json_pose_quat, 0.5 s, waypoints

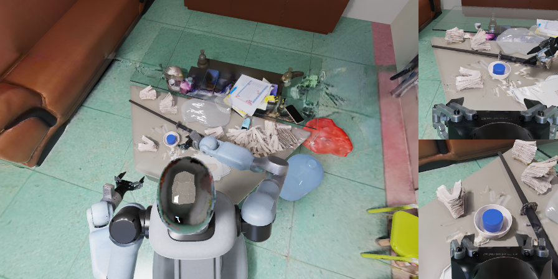R 547 107 139, 46 56 -69, 77 -64 0, 72. L 294 329 255, 78 -22 -58, -26 -97 2, 103. Camera -117 -46 1388, 48 -1 -88, -2 -100 1
{"right": {"position": [0.547, 0.107, 0.139], "rotation": [0.168, -0.833, -0.392, -0.353], "gripper": 0.072}, "left": {"position": [0.294, 0.329, 0.255], "rotation": [0.068, 0.882, -0.111, 0.453], "gripper": 0.103}}

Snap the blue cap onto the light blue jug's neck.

{"right": {"position": [0.572, 0.141, 0.109], "rotation": [0.169, -0.825, -0.417, -0.342]}}
